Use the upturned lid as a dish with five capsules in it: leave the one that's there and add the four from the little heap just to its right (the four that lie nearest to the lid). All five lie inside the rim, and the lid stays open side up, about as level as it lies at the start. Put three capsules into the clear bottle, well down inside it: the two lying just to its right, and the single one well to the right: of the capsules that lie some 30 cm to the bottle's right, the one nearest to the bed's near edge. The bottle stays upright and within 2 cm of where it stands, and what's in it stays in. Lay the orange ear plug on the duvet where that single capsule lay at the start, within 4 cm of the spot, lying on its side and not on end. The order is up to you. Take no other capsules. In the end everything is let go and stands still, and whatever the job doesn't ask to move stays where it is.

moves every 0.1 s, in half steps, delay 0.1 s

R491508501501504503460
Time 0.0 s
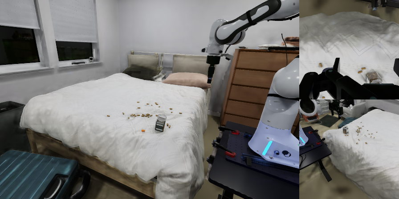C519 R598549482500600499461500408088e667445392

R482518504503508503460
R463536508507518509460
R445554510510528512460
R433566509511532517462
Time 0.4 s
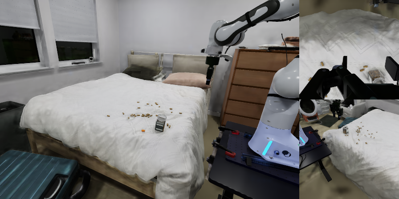C519 R596551483498600502457501410061e666444393

R429572508511536517471
R427572507511536517481
R426572509511536517491
R429568508509534516500
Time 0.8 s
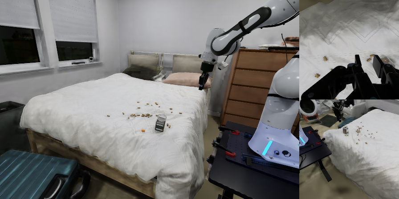C519 R586561485491599509443503418027e660443397

R437560509509532516500
R447550506508528514500
R456542505507524511500
R463534503505520510500
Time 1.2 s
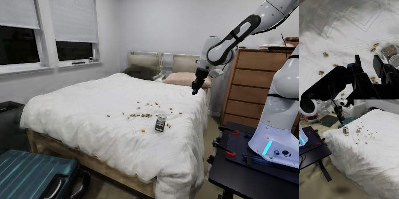C519 R578569487487598516432502427027e651442402

R469526503504516508500
R474522501504514508500
R478518501502512507500
R481514499502510507500
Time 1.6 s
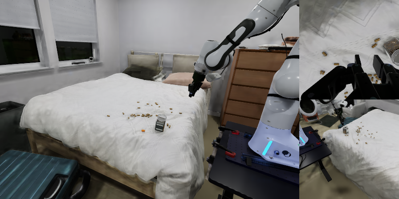C519 R574573488485597518428502431027e647442406

R483514500502510505500
R481514499502510505500
R484514498502510505500
R489510500502508505500
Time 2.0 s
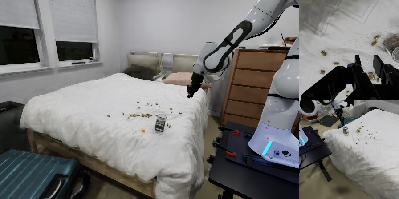C519 R572575488484597520425501434027e644442407

R496506500501506503500
hold
hold
hold
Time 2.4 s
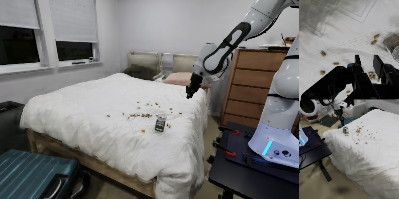C519 R571576488484597520424501435027e643442408

hold
hold
hold
hold
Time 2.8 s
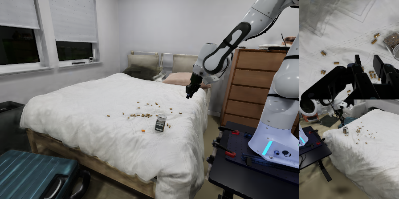C519 R571576488483596521423500436027e643442408

hold
hold
hold
hold
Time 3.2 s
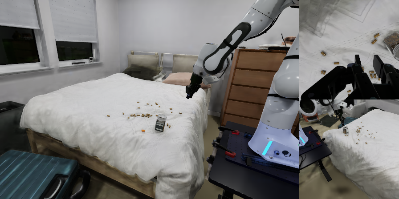C519 R571576488483596521423500436027e643442408

hold
R500508511500494500500
R501518522499490497500
R502538541498482495500
R502554563495474492500
R499564578493468489500
R495570590494466487500
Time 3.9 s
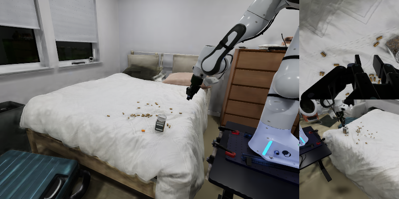C519 R572580492483597519427501431027e638443412

R491574593494464487500
R490576590494462487500
R493578589492462486500
R493576587490462486500
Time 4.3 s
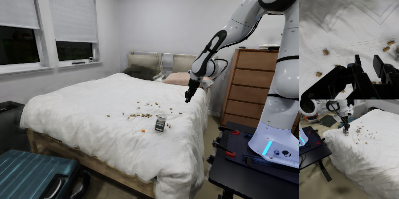C519 R573590503486598515439503421027e626447423

R492574586490462488500
R488572585489462490500
R489572583489464490500
R489574583489464490500
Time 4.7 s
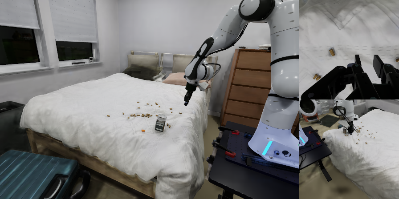C519 R574600515491599511453505412027e617455434

R487574581489464490500
R487574582487462489500
R489574583487462489500
R492572585489460490500
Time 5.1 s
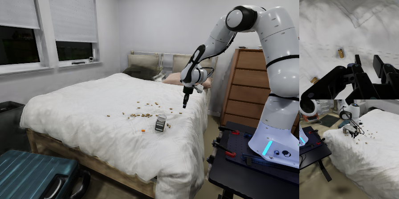C519 R575610525495600506467504406027e612464445

R492554563492470493500
R491552554492474493500
R490550545492476493500
R489540536491480495500
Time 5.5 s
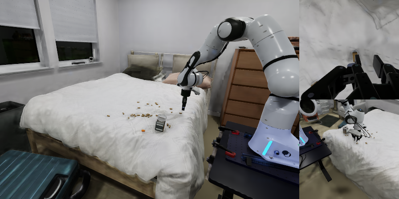C519 R575618534499600503478503402027e609473453

R488542527492484497500
R491538520494488498500
R491536514494490498500
R492524510496490499500
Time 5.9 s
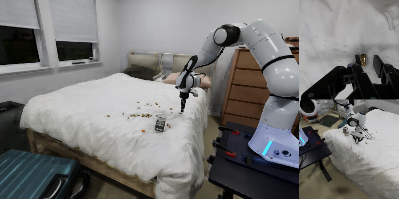C519 R575624537500600502483502402027e607479457

R491520507496490499500
R493516506496492500500
R493518506497492501500
R493516506497492501500
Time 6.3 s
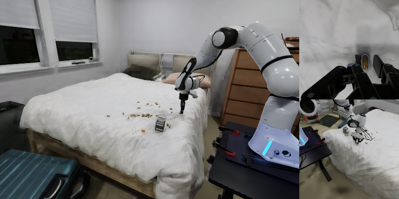C519 R574627538500600501483501401027e606482458

R493518506497492501500
R493518508498492499500
R493514508500492500500
R493510508500492500500
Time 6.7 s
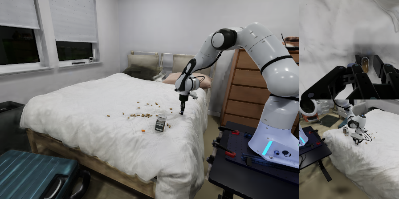C519 R575630537501600500483500401028e606483459

R493508508500492500500
R493508508500492500500
R493508508500492500500
R493508508500492500500
R493508508500492500500
R493508508
R493510506
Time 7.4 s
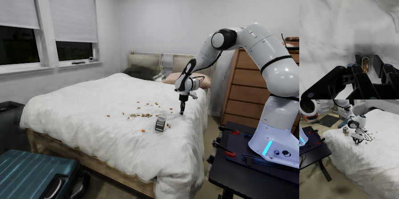C519 R574630538501600500485500401028e606483459

R493510506
R493508506
R493508506500498500473
R493508506500498500473
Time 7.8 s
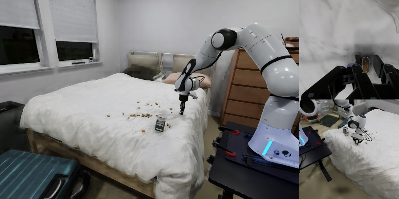C519 R574630537501600500486500401026e606483459

R495508509500498500475
R494510515502500501485
R497510509502498501490
R497510508502498501490
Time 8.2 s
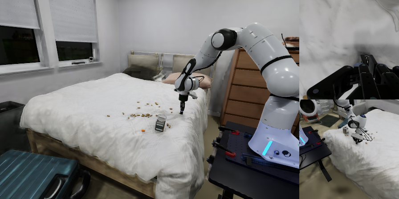C519 R574629537501600500486500401010e606483459

R497510508502498501491
R497510508
R497510508
R497510508
R497510508
R498496506
R499482504
R493456491502496501491
R487430478502494501491
R472422455500486500491
R462422430498482499491
R457432408496478499491
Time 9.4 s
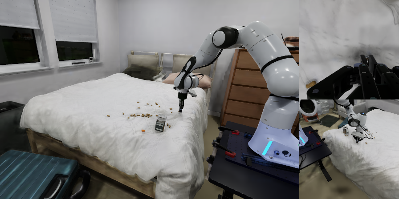C519 R570624537500600502489502401010e606480457

R457442397496476499491
R460448394496474499491
R461450398497474497491
R462452401499474497491
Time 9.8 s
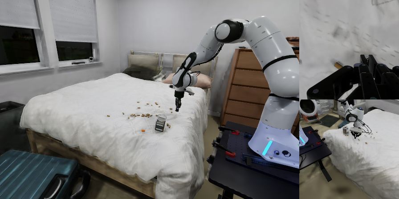C519 R561619526500600501501501400010e605474451

R461452404498474499491
R461452404498476499491
R462452407498476499491
R463452410500474500491
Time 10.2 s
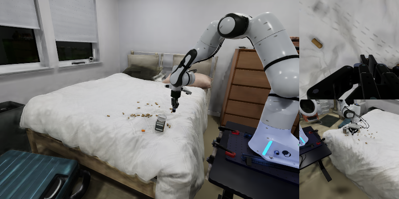C519 R552615514500600500513500401010e603470445

R463452410501474498491
R463452410499474497491
R463452410499476497491
R464452408498476499491
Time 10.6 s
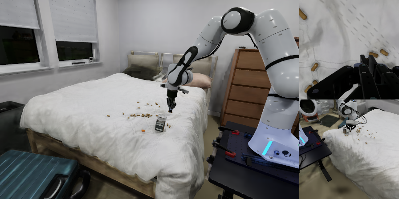C519 R543611503499600501526501403010e602466440

R466454408499476497491
R467454409499476497491
R474454416497478497491
R487460431498484495491
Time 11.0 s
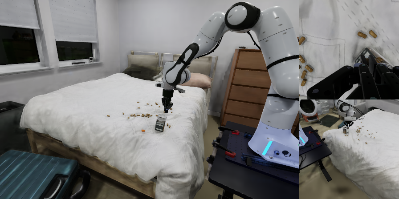C519 R534607492498600501537502407010e602464435

R494464440498486495491
R500468449498488495491
R501470451498490495491
R505472457498490495491
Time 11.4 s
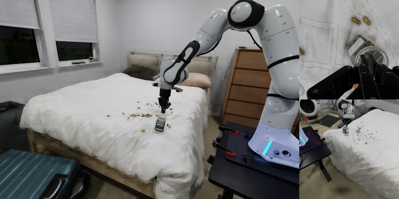C519 R529604486498600501544502410010e602462432

R509480465498492495491
R512488473498494495491
R513494475498496495491
R515494478498496495491
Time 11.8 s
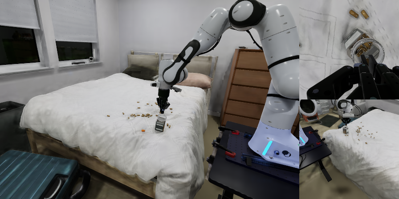C519 R527603482498600501547502412010e601462431

R515500482
R514504486
R513508488
R512506490
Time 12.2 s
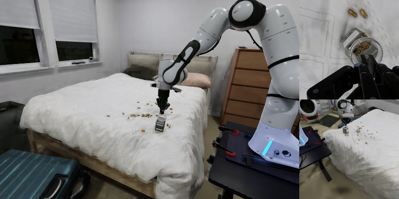C519 R527604481499600501548501412010e601462431

R512502492
R509498493
R507496492
R507496492
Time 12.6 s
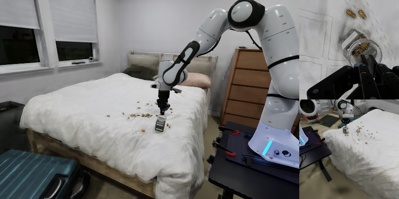C519 R527605480499600500548500412010e601462431

R508496495
R508496495
R510496495
R510496495
R510496495
R510496495
R510496495
R510496497
R510494497
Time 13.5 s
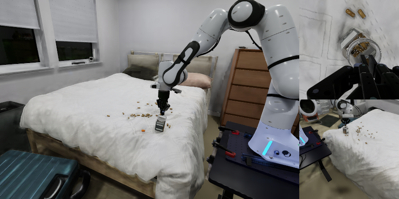C519 R527606480500600500548500413010e600462431

R507494498
R506492500
R506492500
R506492500
R506492500
R506492500
R504492500
R504494500
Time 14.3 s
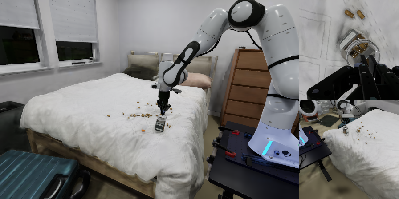C519 R528606480500600500549500413010e600462431

R503496499
hold
hold
hold
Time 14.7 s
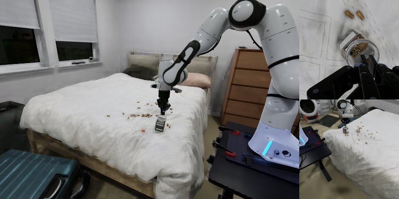C519 R528605480501600500549500413010e601462430

hold
R502510501
R500522500
R499536502
R496550505
R491558507
R487560512
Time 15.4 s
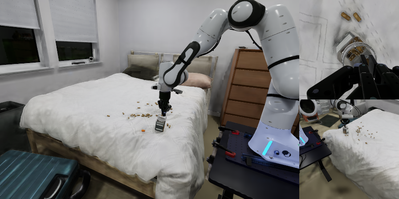C519 R530607479502600499549498413010e600463431

R484554513
R482546515
R479534516502500505514
R477526515502500505508
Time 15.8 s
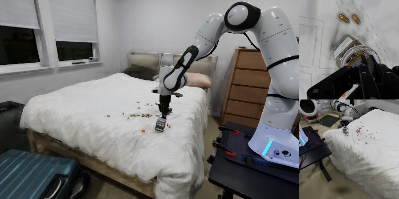C519 R531613478503600499549498413010e598465432

R477520517502500505508
R477518515502502505500
R477518515502502505500
R477518515502502505500
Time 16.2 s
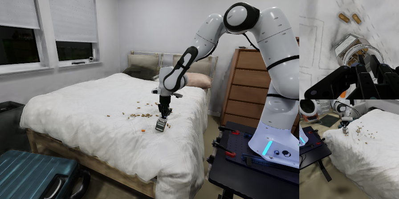C519 R531613478502600499549498413017e598465432

R479518516502502505500
R479518516502502505500
R483518513
R486514510
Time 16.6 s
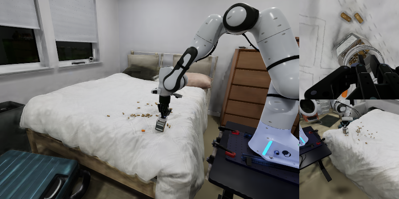C519 R530614479502600499549499413017e597466433

R486500508
R489484507
R492450505
R495418502
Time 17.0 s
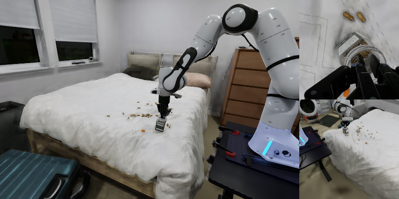C519 R529614480501600500549500413017e597466433

R486408493500502500514
R480408484498502499514
R457438473499502497511
R437468464
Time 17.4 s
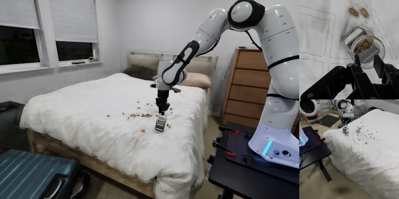C519 R525603481499600501549502413030e600462430

R421496460
R412512461
R407526468497504497500
R405534474497504497500
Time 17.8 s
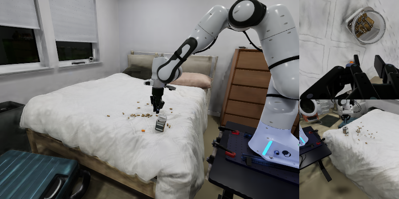C519 R516600476499600501550502414031e598462428

R408546477497506497500
R411556480498506495500
R427572484500506496500
R440586489500506496500
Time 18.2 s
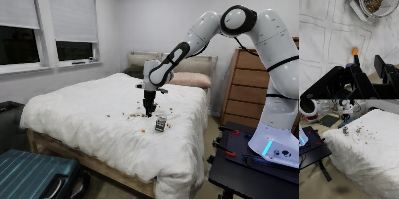C519 R503605471499600501551501414031e590471428

R461596496499506497500
R474598501499506497500
R481592506
R483582506
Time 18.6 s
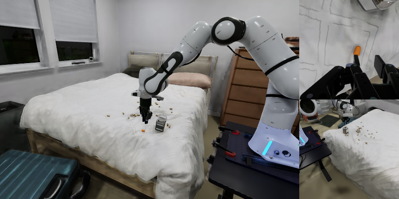C519 R499618470501600500551499414031e583480430

R483560506501506503500
R483548506501506503500
R485540505501506503500
R488536504501506503500
